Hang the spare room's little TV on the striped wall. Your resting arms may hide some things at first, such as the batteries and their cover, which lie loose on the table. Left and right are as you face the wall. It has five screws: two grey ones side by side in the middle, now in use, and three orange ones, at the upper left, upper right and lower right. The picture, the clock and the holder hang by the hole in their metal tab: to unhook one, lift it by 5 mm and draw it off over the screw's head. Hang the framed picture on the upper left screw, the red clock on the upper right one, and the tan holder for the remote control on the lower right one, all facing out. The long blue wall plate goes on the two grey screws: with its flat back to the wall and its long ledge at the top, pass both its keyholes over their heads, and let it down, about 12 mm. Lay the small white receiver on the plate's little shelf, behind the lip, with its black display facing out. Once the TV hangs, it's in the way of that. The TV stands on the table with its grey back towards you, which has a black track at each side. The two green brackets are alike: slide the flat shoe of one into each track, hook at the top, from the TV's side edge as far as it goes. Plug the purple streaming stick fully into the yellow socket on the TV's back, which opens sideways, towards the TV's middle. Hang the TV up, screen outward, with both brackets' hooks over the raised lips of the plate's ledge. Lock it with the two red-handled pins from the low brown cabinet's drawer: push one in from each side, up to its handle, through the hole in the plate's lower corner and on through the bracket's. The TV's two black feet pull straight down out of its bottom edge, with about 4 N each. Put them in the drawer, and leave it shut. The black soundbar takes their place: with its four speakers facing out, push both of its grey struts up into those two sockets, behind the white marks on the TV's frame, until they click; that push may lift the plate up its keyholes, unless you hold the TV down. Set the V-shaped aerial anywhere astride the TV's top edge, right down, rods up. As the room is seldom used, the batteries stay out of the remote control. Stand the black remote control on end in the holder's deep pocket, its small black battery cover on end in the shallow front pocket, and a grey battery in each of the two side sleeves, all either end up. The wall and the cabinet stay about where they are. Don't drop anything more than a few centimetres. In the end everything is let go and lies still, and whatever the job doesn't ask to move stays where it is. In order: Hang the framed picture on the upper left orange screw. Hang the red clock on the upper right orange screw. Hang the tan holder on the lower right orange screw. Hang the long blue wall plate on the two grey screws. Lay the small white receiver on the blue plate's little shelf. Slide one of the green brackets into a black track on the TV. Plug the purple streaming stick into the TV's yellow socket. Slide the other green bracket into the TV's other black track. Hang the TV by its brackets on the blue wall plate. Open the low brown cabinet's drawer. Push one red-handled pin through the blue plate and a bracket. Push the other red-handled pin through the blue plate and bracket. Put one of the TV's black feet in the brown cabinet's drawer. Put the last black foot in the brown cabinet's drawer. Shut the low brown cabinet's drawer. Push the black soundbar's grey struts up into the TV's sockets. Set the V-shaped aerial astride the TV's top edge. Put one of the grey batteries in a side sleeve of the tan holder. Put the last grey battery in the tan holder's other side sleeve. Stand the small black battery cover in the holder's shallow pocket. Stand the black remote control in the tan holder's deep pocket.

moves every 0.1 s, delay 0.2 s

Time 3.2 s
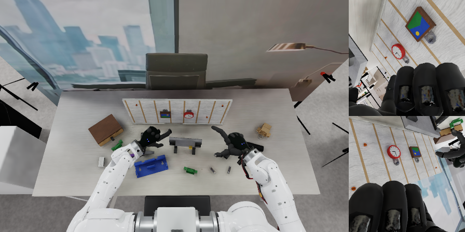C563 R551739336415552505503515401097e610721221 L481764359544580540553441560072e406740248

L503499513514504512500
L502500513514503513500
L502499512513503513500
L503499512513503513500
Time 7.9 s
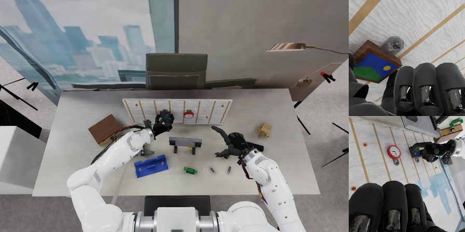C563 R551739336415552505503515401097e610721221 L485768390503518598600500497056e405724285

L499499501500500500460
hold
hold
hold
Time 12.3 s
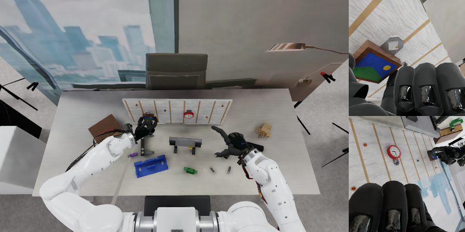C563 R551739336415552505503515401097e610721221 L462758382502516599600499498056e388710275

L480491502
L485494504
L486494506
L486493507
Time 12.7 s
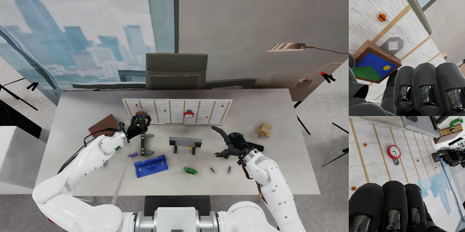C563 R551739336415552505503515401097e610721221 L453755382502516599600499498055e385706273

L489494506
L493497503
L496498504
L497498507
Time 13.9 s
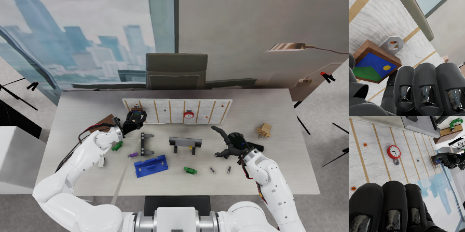C563 R551739336415552505503515401097e610721221 L448753388502516599600499498055e386706275

L500498505
L500499506
L500499506
L500499506
L500499506
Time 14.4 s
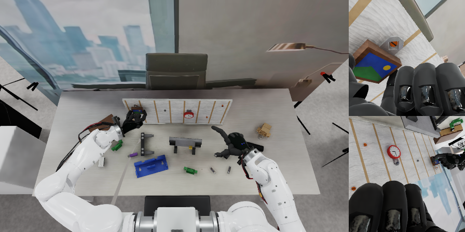C563 R551739336415552505503515401097e610721221 L448752390503515599600499497055e387707276

L501499504
L501499502
hold
L500500500
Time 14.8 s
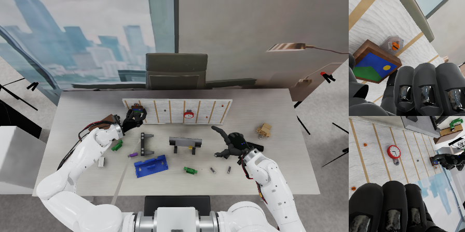C563 R551739336415552505503515401097e610721221 L448752391503515599600500497055e387707277

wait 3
L500502501
L501504501
L500500500
L500500500
hold
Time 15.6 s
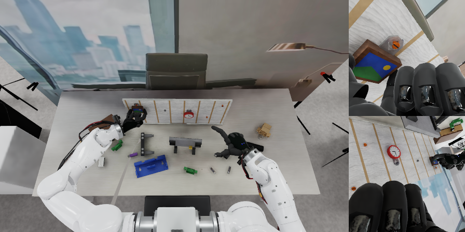C563 R551739336415552505503515401097e610721221 L448753391503515599600499497055e388708277

hold
hold
L500500500500500500520
L500500500500500500520
L500500500500500500517
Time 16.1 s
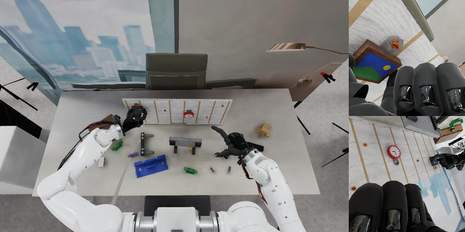C563 R551739336415552505503515401097e610721221 L448753391503515599600499497055e388708277

hold
hold
hold
hold
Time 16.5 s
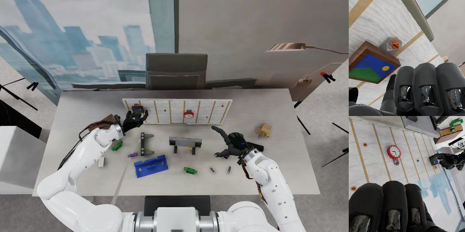C563 R551739336415552505503515401097e610721221 L448753391503515599600499497071e387707277

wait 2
L499500493
L499500488
L499502489
L499503490
L499503490
L499503490
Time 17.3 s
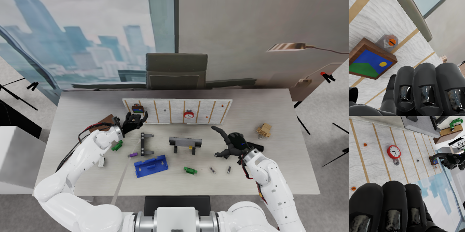C563 R551739336415552505503515401097e610721221 L448752388503514599600499497071e386706274

L500503490
L500503491
L499503491
L499503492
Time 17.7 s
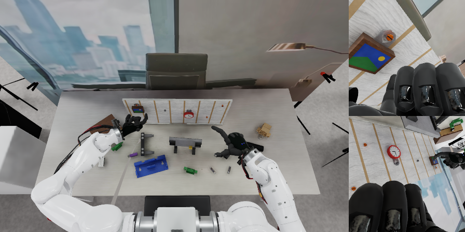C563 R551739336415552505503515401097e610721221 L448752385503514599600499497071e384706272

L499503495
L500503497
L499502498
L499502498
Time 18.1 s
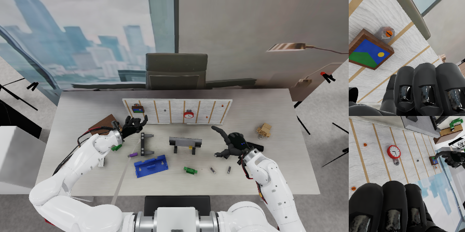C563 R551739336415552505503515401097e610721221 L448752383503514599600499497071e384705271

L499502499
L500502499
L500502499
hold
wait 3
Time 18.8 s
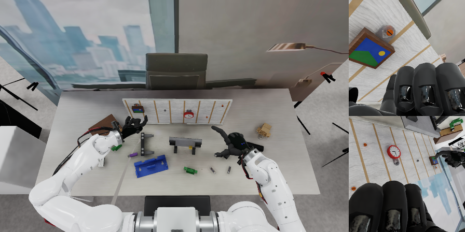C563 R551739336415552505503515401097e610721221 L448753383503515599600499497071e384705271

R497499501502498497471 L500499496496499496500
R494498503505497494471 L500498493492498492500
R489495505508495490491 L501497490490497490500
R486494506510494488500 L501495489488497489500
R485492507511493487500 L502494487488497488500
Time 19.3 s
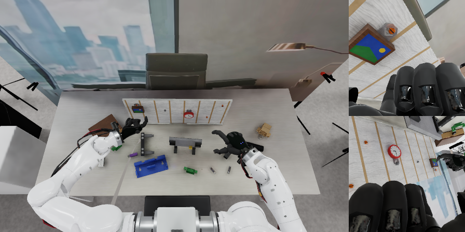C563 R549739337420559505509520402067e611720224 L447753380501525597599489501071e382704269

R485493508511493487500 L501494488488497487500
R485492508511493487500 L502495488487497487500
R485492508511493487500 L501495488488497488500
R485492508512492486500 L501494488488497488500
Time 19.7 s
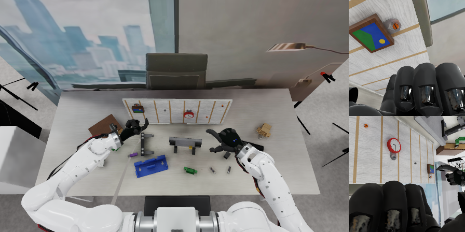C563 R544738340432573508523531408067e614720230 L448751375503543590595471511071e380701266

R485492508511492486500 L501495488488496488500
R484492507511493486500 L501494488488496488500
R485492507512493486500 L501495488487497488500
R485492507511493487500 L501494488488497488500
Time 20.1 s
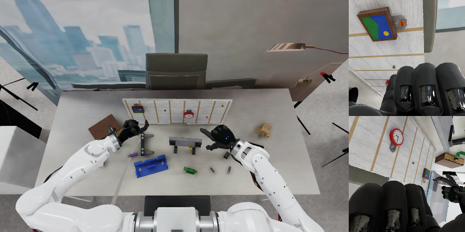C563 R538736343448584515539539417067e616719239 L448750370508559581587457523071e378698262

R485492507511493486500 L501494488488497488500
R484492507511492486500 L501495488488497487500
R484491508511492486500 L501495489488496487500
R485492509512493486500 L501496488487496488500
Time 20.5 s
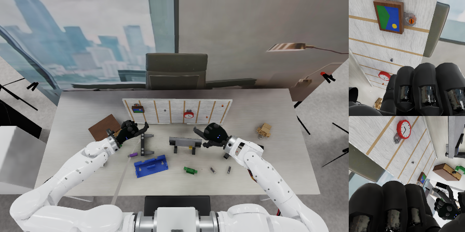C563 R533734345462590523553541426067e617718246 L449748366516569570578447535071e377695259

R485493508512493487500 L501495488488497488500
R485496508511492487500 L501494488488497488500
R486497509511492487500 L501495488488497488500
R488499511511493487500 L501495488488497488500
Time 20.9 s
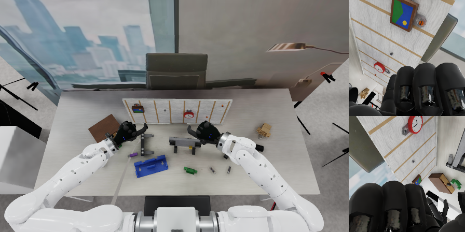C563 R528733349479591535569539439067e616719254 L449747361526578557564442550071e376693256

R488501511510493487500 L501495488487497488500
R489503511510493487500 L501495488488497488500
R490504512511493487500 L501495489488496488500
R491507512510492487500 L501496488487496487500
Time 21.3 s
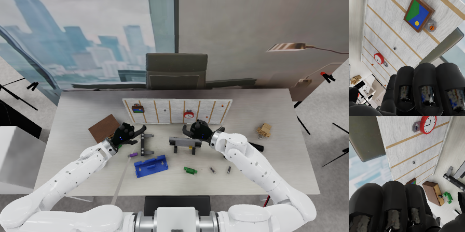C563 R523734353495587549584531454067e613721263 L449745355541581542549442566071e375689253

R491509512509492486500 L501496488487497488500
R493511513510493486500 L501496488488497488500
R493513513510493487500 L501496488488497488500
R494516514509493487500 L501497487487497488500
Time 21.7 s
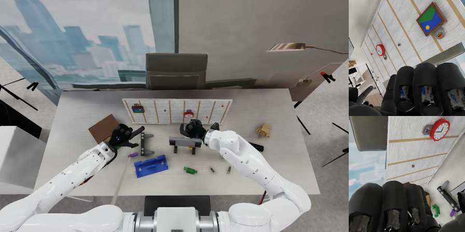C563 R521737358505580560592520466067e610721269 L450743351553580530535447577071e375686251

R495516515509492486500 L500497487487496488500
R495517515509492486500 L501497487487496488500
R496517515510493486500 L501498487487497488500
R496518515510493486500 L501498487487497488500
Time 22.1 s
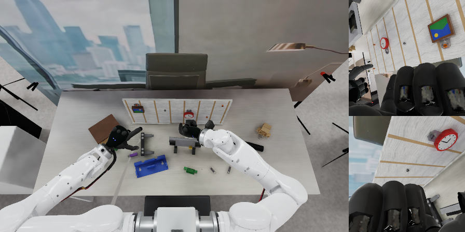C563 R519745364514566574598502480067e608720276 L450741345568572517520460589071e374682248

R495518515509493486500 L500498487487497488500
R495518515509493486500 L501498487488497488500
R495518515509492486500 L501498488488497489500
R496519515509492486500 L501498490490498491500
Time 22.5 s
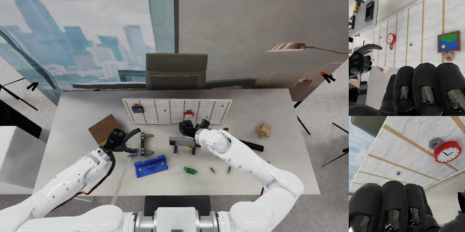C563 R518751370519552583598485487067e606719281 L450740341578562509510473596071e374679245

R496518515510493486500 L501498492492498493500
R495518515509493486500 L500500496496499496500
R495517513508493488500 L500501498
R497511509505496492500e496488515
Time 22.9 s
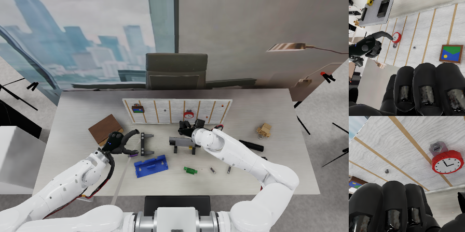C563 R516760377518534592593464495067e603717287 L451739337586552504504485599071e374677244

R498510507504497493500e497485515
R498506510506496492500
R499506508505496493500
R498506506504497495500
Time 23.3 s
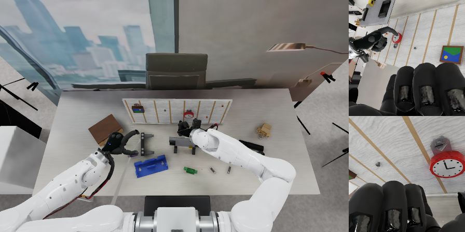C563 R516764380516525595589455497067e601714291 L451739337586552504504485599071e374677244

R499505504502498497500e497486511
R498505503502498497500e497483513
R500502507504498495500
R499503507504498495500
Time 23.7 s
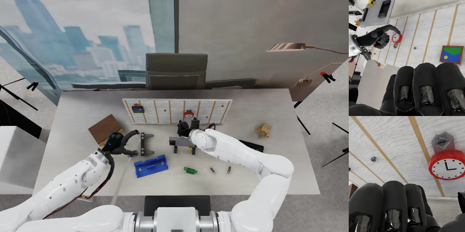C563 R515767382514520597586449498067e599711295 L451739337586552504504485599071e374677244

R498504504503498496500
R499502502e497490508
Re499490506
R500498503
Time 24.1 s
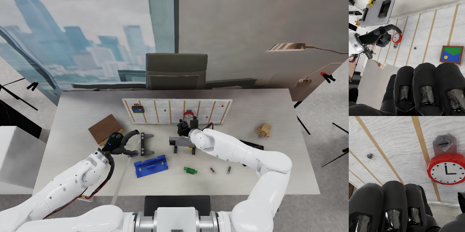C563 R515769383513516598583445498067e598709297 L451739337586552504504485599071e374677244

hold
hold
hold
hold
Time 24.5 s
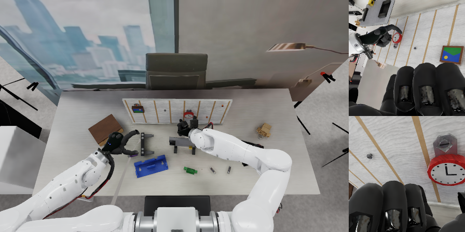C563 R515768384512515598583444498067e598707299 L451739337586552504504485599071e374677244

R503502504
R505504508
R506505509
R504503505e497491506
R503503504e497489507
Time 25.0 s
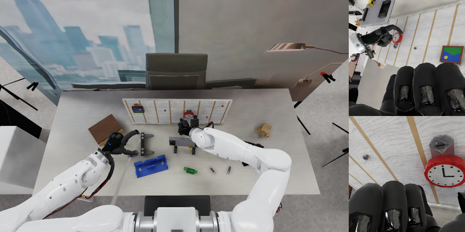C563 R516769386512515598583445498067e597707299 L451739337586552504504485599071e374677244

R502501507
R503502507
R503503506
R503504505
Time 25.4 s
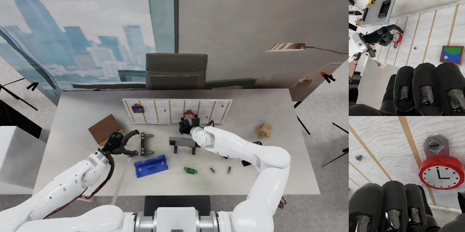C563 R517770388512515598583444498067e596705301 L451739337586552504504485599071e374677244

R501503502e497495504
Re498494504
hold
R500498501
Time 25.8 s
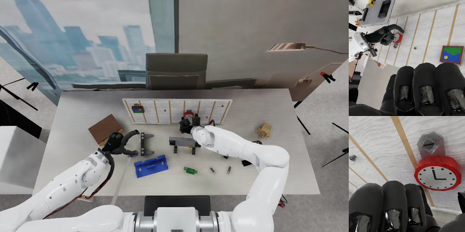C563 R518772389513515598583444498067e595704302 L451739337586552504504485599071e374677244

hold
hold
R500500500500500500460
R500500500500500500460
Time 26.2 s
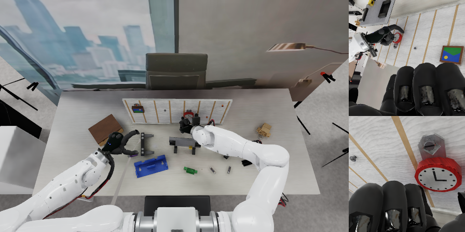C563 R518772389512515598583444498067e595703302 L451739337586552504504485599071e374677244

R500499500500500500460
R500499500500500500460
R500500500500500500460
hold
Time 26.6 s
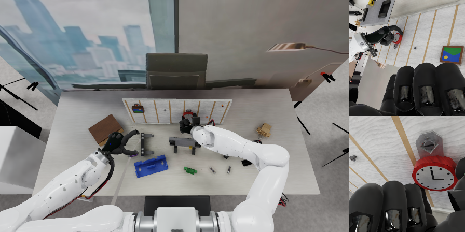C563 R518772389512515598583444498053e595703302 L451739337586552504504485599071e374677244

hold
hold
hold
R501499500500501499490
R502498500501502498490
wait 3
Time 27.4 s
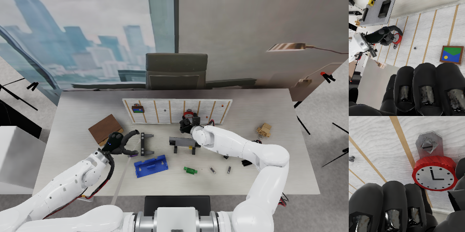C563 R518771389514514598582443496053e595703302 L451739337586552504504485599071e374677244

hold
R500500498
R500500496499501499490
R500500494
R500500494
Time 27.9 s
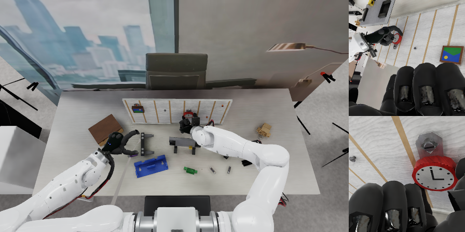C563 R518771389515514598582443496053e595703302 L451739337586552504504485599071e374677244

R501500497
hold
hold
hold
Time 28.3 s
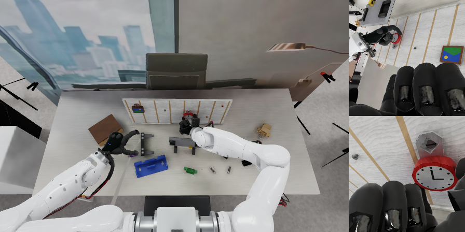C563 R518771387515515598582442496053e596703302 L451739337586552504504485599071e374677244

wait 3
R501501492
R502500485
R509498485
R516495490
R527491496
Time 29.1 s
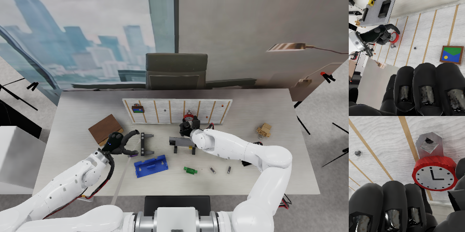C563 R519771383515515598582442496053e598703300 L451739337586552504504485599071e374677244

R533488498
R525491500e514484491
R525491500e514484491
R529487499
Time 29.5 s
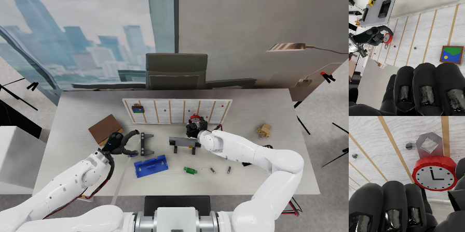C563 R530768381516515598582442496053e606698294 L451739337586552504504485599071e374677244

R536486500
R536487500
R536487499
R535487499
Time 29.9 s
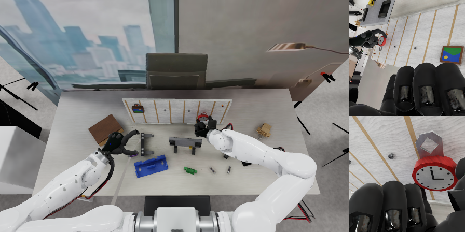C563 R541763380515515598582442497053e612693288 L451739337586552504504485599071e374677244

R534488499
R530489500
R525491500
R516494500
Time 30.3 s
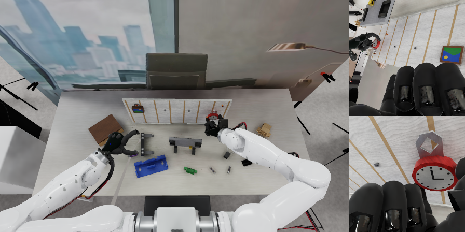C563 R554759380515515598582442496053e618689281 L451739337586552504504485599071e374677244

R512495503
R510496505e501492500
R511495506e500492500
R509495506
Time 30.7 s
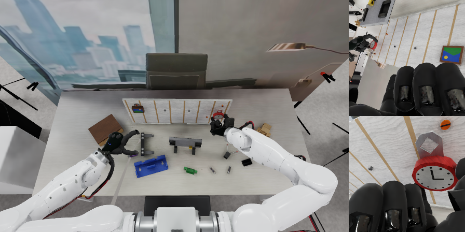C563 R559757380515516598582443496053e619688278 L451739337586552504504485599071e374677244

R505496506
R504499507
R502499508
R501498509
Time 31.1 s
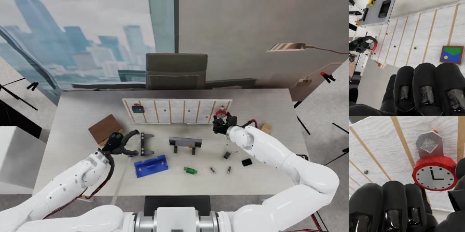C563 R562756382515515598582442496053e619686278 L451739337586552504504485599071e374677244

R500497507
R500497505
R500498503
R500498502
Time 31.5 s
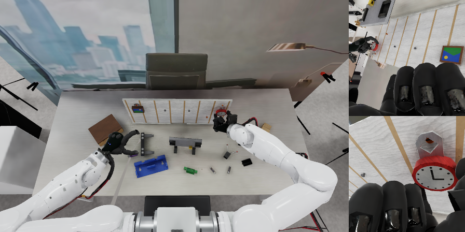C563 R562756384516515598581442496053e619686280 L451739337586552504504485599071e374677244

R499498501
R499498501
hold
hold
hold
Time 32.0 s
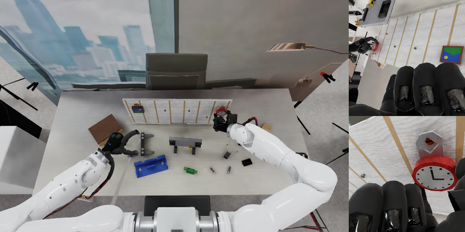C563 R562756384515515598582442496053e619686280 L451739337586552504504485599071e374677244

hold
R501500503501499500490
R501501505
R502501505
R500501504
R500501505
R500502505
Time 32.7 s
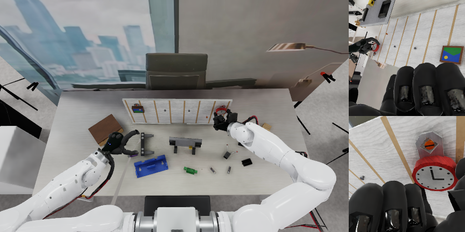C563 R562756386514514598582442496053e618686281 L451739337586552504504485599071e374677244

R500502502
hold
hold
hold
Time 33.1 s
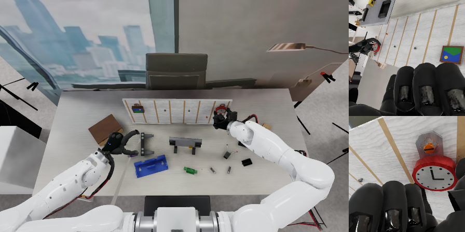C563 R562756388514514598582442496053e617687282 L451739337586552504504485599071e374677244

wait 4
R500503501
R500505501499500501490
R501504500
hold
hold
R500500500
